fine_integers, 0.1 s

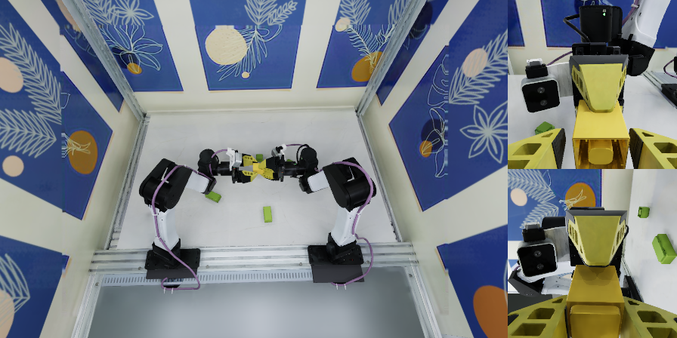R 299 -31 165, 1 100 -1, -2 0 -100, 30. L 304 -14 164, -2 -100 0, -100 2 1, 47. Camera -167 -5 965, 51 0 -86, -2 -100 -1
29921,-3132,16500,-15756,236,79,3029,30446,-1428,16428,12010,-12050,11870,4689

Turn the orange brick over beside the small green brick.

29993,-3125,16477,-15766,285,41,0,30334,-1433,16339,12069,-12116,11825,108
